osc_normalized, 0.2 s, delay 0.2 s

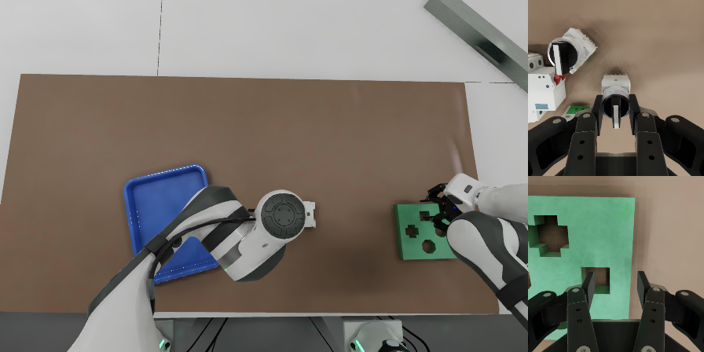R 469 -522 41, -2 1 -100, 100 4 -2, 47. L 455 -31 64, 0 0 -100, -2 100 0, 29. Camera 461 8 751, 15 -2 -99, 0 -100 2

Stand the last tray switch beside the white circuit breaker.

[0.000, 0.001, 0.002, 0.000, 0.000, 0.000, -0.08, -0.011, -0.004, 0.006, -0.011, 0.006, -0.008, 0.99]
